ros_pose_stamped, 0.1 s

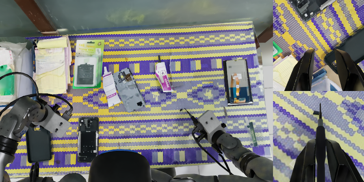R 182 -236 45, 53 40 -75, 59 -81 -1, 13. L 203 233 120, -8 -11 -99, -81 59 0, 28. Camera 109 -22 937, 21 -1 -98, -4 -100 0
right_pose: {position: {x: 0.1818, y: -0.2356, z: 0.0447}, orientation: {x: -0.890, y: -0.288, z: -0.334, w: 0.114}}
right_gripper: {position: 0.0132}
left_pose: {position: {x: 0.2026, y: 0.2331, z: 0.1197}, orientation: {x: 0.453, y: -0.889, z: 0.031, w: 0.062}}
left_gripper: {position: 0.0284}

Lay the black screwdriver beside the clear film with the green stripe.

right_pose: {position: {x: 0.1818, y: -0.2529, z: 0.0437}, orientation: {x: -0.897, y: -0.274, z: -0.330, w: 0.102}}
right_gripper: {position: 0.0068}
left_pose: {position: {x: 0.2029, y: 0.2331, z: 0.1198}, orientation: {x: 0.453, y: -0.889, z: 0.032, w: 0.061}}
left_gripper: {position: 0.0295}
